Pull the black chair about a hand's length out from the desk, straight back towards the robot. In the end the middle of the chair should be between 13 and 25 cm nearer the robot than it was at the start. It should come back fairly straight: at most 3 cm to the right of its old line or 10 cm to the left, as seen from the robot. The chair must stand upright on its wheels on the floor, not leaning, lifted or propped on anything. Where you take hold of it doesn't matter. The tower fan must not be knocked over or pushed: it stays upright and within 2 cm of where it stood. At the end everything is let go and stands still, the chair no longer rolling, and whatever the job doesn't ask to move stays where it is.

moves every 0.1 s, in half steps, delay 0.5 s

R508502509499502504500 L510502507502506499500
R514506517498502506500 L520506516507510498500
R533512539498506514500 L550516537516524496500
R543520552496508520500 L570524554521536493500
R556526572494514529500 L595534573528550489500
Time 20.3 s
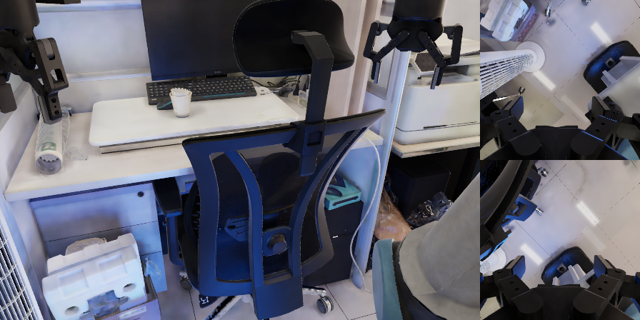C528 R574547406502600500590498456085 L431545363500600498589499454085

R556532581492516533500 L603538582532556489500
R550536585493518538500 L607544589537562488500
R542540585493516538500 L605548591537564488500
R529544581493516540500 L600552592537566488500
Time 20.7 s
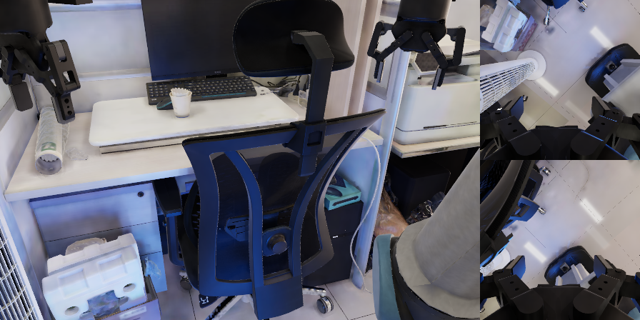C528 R578548411496600499589503454085 L437546368502600504584501446085

R520546581493516540500 L597554589537566488500
R503548576493518540500 L589556588539566488500
R495548574493518540500 L583560587539566488500
R485544558492514533500 L566554573532556491500
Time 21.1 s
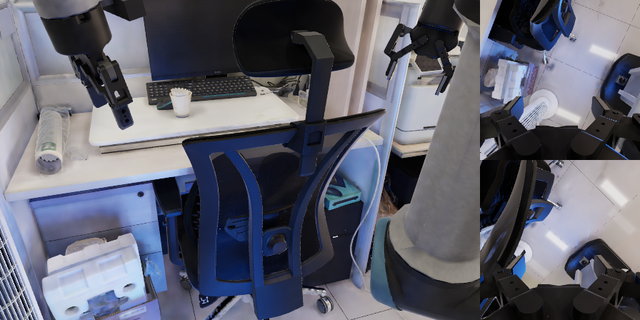C528 R587554425475597497582519445085 L455552383514596523561510421085

R484538547494512527500 L552546557526546491500
R485526529495508517500 L531532536516530494500
R490518520497506512500 L519524522509520496500
R496510507498502506500 L506514508502508499500
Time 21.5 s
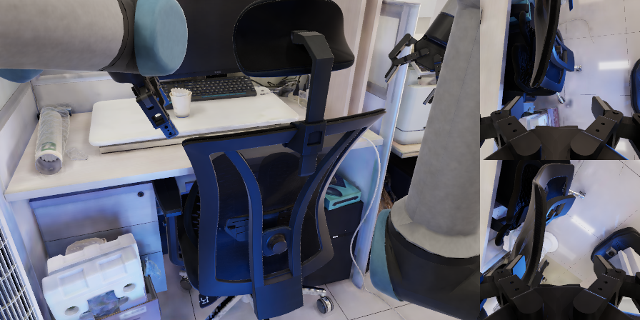C528 R590562440452588497569535436085 L473561401534587536525529408085

R497506503 L502508501
L501504498
L501504498
L501504498
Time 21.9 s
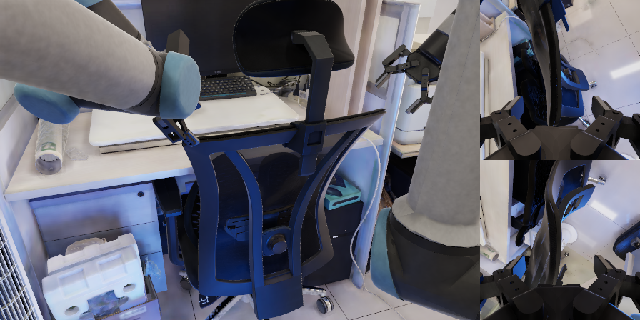C528 R587568448439579498558543431085 L482568411549578539502543410085

L499504498
L499504498
hold
hold
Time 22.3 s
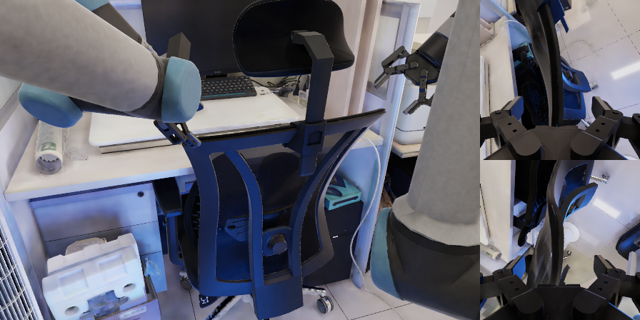C528 R587569449437578498557544430085 L482569412550578538501544410085

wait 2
R492510498500500500489 L509512505500500500489
R486520498500500500489 L520522510500500500489
R469540499500500500479 L534542518500500500478
R459552498500500500488 L541554524500500500488
R454556499500498500478 L542558527499500502477
R459550498500498500488 L536552525499500502488
R471536500500498500479 L524536517500500500478
R480524498500500500489 L517524513502498501489
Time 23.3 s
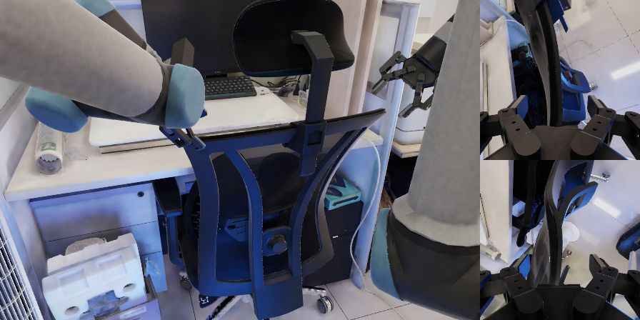C528 R585572449437578498556544430073 L484572413550578538501544410074

R492510500500500500490 L507510506502498501489
R496504501 L503506503
hold
hold
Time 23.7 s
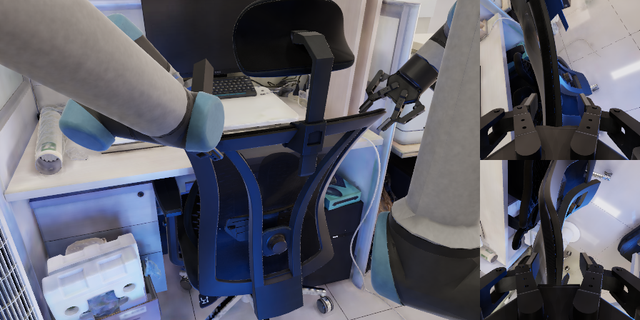C528 R578581448437578498557544430050 L491581417550578538500543410051

hold
hold
R501498498 L501500498
R499500496 L501500496
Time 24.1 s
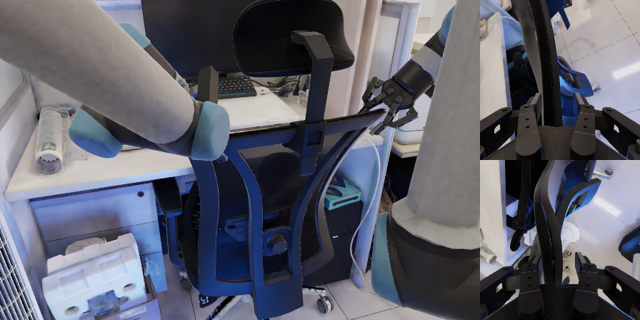C528 R576583448437578497557544430040 L493583418549578539501544410040

R501500490 L501500490
R502500486 L501498488
R504498478 L502496478
R506498473 L503498474
R507500462 L505498462
R508500457 L507498454
R510500445 L508498442
R510500438 L510498438
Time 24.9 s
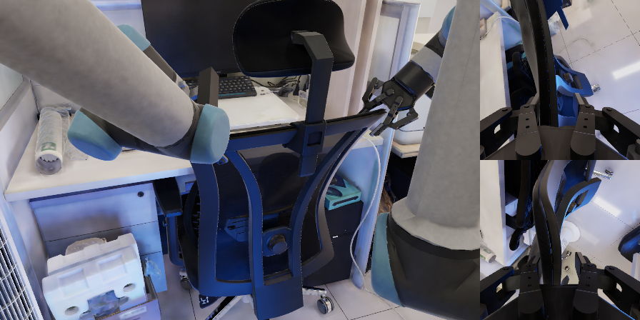C528 R576583447437577497557544430040 L493584416549578539501544410040

R511500434 L509500434
R510500436 L509500434
R511500434 L509500434
R511502434 L509500434
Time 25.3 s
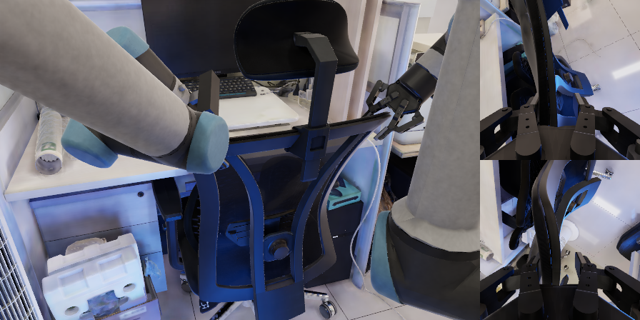C528 R577583440437577498557544430040 L494584410549578539501544410040

R511502434 L509500434
R511502434 L509500434
R509502434 L509502434
R509502434 L509502434
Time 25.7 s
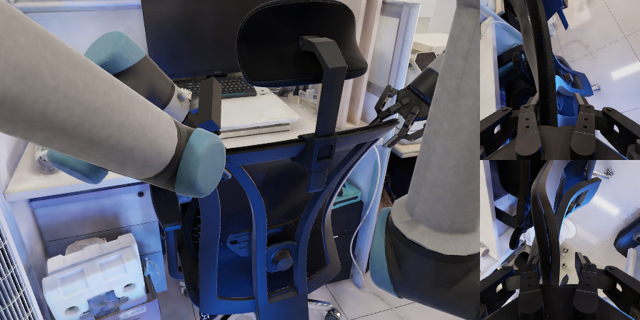C528 R578583429437577498557544431040 L495583399549578539501544410040

R510502438 L508502436
R509502440 L507502440
R507502446 L505502447
R506502452 L506502452
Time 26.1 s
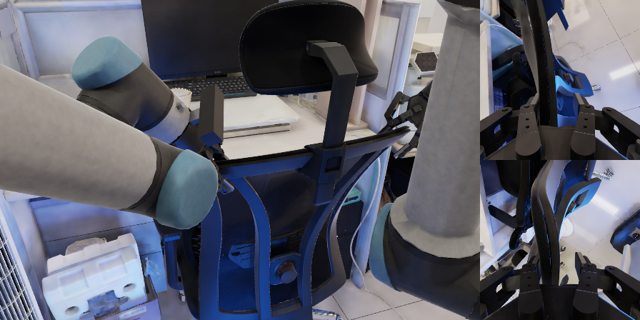C528 R579583418437577498557544431040 L496583388549578539501545410040

R507502462 L505502462
R507502469 L505502470
R505502483 L502502486
R502502494 L499502496
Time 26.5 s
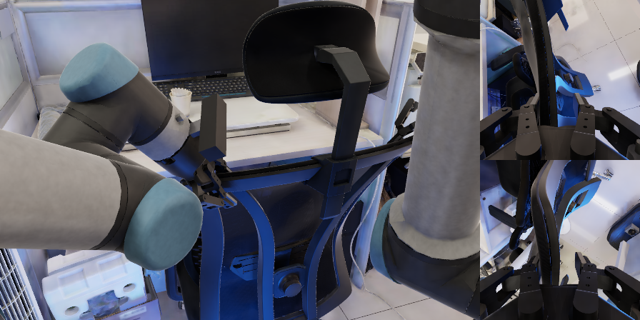C528 R581583408437577498557544431040 L498583377549578539501545411040

hold
hold
hold
hold
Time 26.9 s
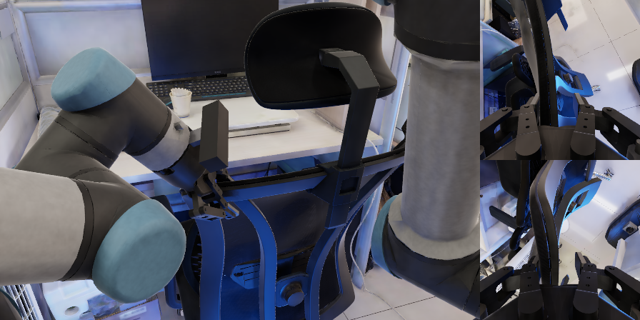C528 R581583402437577498557544431040 L498583371549578539501544410040

R507496498498500499540 L499492498500502500540
R509490498500500500540 L495488496500502500540
R521476500500500500540 L486474490500500500540
R529466502500500500531 L480464484500500500532
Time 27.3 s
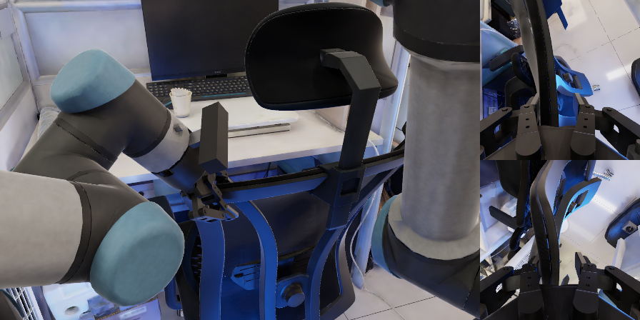C528 R581583401437577498557544430040 L498584371549578539501544410040

R543448502500500500519 L468444474501500498519
R551438502500500500507 L461436470501500498506
R558430502 L457428469
R557432504 L457428469
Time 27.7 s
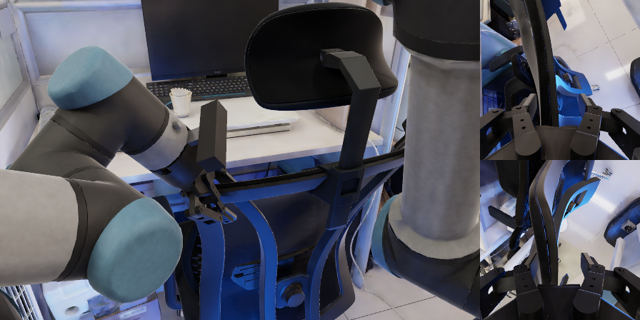C528 R582582401437577497557544430060 L498582370549578538500544410060

R543448502 L467444476
R530464503 L478460483
R513484499 L492482493
R506494502 L497490497
